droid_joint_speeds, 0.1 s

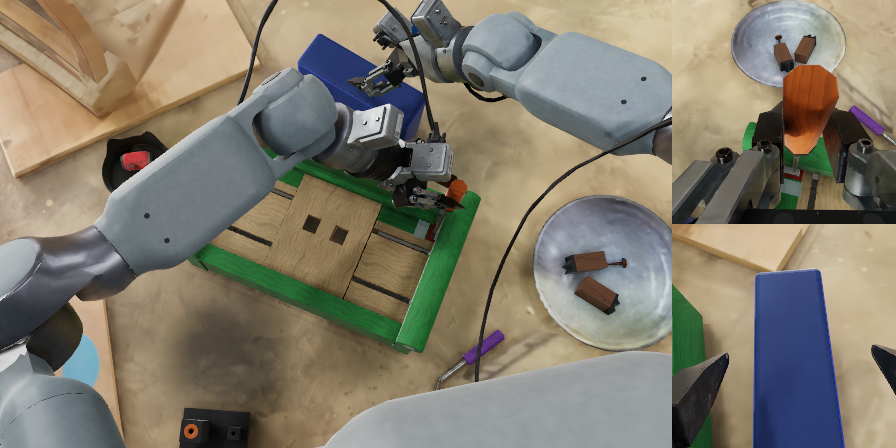R joints -2 56 -63 62 66 -18 -13, 654 -102 201, 47 47 -74, 71 -71 0, 92. L joints 9 -67 47 -83 -23 18 56, 363 -170 307, -27 -71 -65, -93 36 0, 22. Camera 109 56 1221, 26 -5 -96, -20 -98 0

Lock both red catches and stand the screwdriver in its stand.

[0.00, 0.00, 0.00, 0.00, 0.00, 0.00, 0.00, 0.09, -0.03, 0.43, -0.29, -0.57, -0.09, 0.32, 0.19, 0.92]
